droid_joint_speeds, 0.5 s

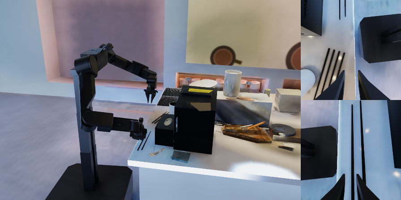R joints -17 42 32 -80 -21 65 27, 338 -220 43, 5 58 -81, 99 -10 -1, 18. L joints 48 -47 -65 95 55 -53 -56, 358 158 166, -5 -43 -90, -99 11 1, 22. Camera 579 -1764 887, -10 93 -34, 99 11 0

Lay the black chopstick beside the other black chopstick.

[-0.02, 0.37, -0.03, -0.37, -0.73, -0.05, 0.45, 0.81, 0.00, 0.00, 0.00, 0.00, 0.00, 0.00, 0.00, 0.77]
